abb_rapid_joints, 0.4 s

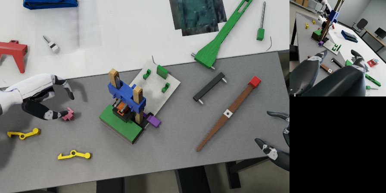R joints 7 -62 32 -25 5 -19 -44, 320 -249 177, 52 84 -16, 77 -38 51, 56, tips 21 83 175, 23 156 190, 2 93 123, -16 98 125, -34 101 121. L joints -45 55 -45 12 -23 -8 -35, 435 176 122, -38 -74 -56, 87 -49 6, 27, tips 11 90 170, 14 138 181, 20 94 118, 37 92 111, 53 94 119. Camera 182 26 1018, 27 -3 -96, -11 -99 0
T_ROB_R: MoveAbsJ [7.4,-62.1,32.4,-24.9,5.4,-18.5,-44.4], vmax, fine, tool0;
T_ROB_R: g_MoveTo 56.2;
T_ROB_R: Set_thumb [20.5,83.3,175.4];
T_ROB_R: Set_index [22.8,156.4,190.5];
T_ROB_R: Set_middle [1.7,92.9,122.9];
T_ROB_R: Set_ring [-16.2,98.4,124.7];
T_ROB_R: Set_little [-34.2,100.8,120.9];
T_ROB_L: MoveAbsJ [-45.2,55.5,-44.7,11.7,-22.9,-7.8,-34.9], vmax, fine, tool0;
T_ROB_L: g_MoveTo 27.1;
T_ROB_L: Set_thumb [10.5,90.0,169.6];
T_ROB_L: Set_index [13.7,138.5,180.6];
T_ROB_L: Set_middle [20.0,93.8,117.8];
T_ROB_L: Set_ring [37.0,92.0,110.6];
T_ROB_L: Set_little [53.1,93.9,118.6];

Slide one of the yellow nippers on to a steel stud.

T_ROB_R: g_MoveTo 57.9;
T_ROB_R: Set_thumb [20.5,83.4,175.4];
T_ROB_R: Set_index [22.8,155.8,190.6];
T_ROB_R: Set_ring [-16.2,98.4,124.5];
T_ROB_L: MoveAbsJ [-40.8,61.5,-45.7,5.8,-14.6,-4.3,-29.4], vmax, fine, tool0;
T_ROB_L: g_MoveTo 24.6;
T_ROB_L: Set_index [13.7,138.6,180.6];
